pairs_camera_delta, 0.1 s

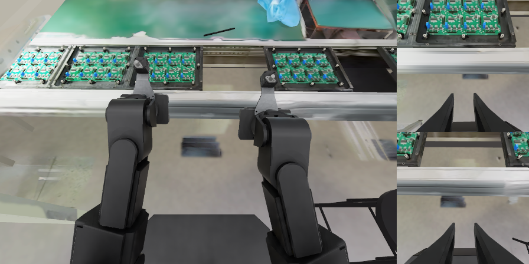R 137 -37 452, 1 -25 97, 100 1 0, 25. L -118 -72 474, 0 -26 97, 100 1 0, 25. Base. Camera 431, 0 -50 -86

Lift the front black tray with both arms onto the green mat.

R: position x=+0 y=+0 z=+0 grip=-1 | L: grip=-1 | base forward=+9 left=+4 turn_left=+0.0
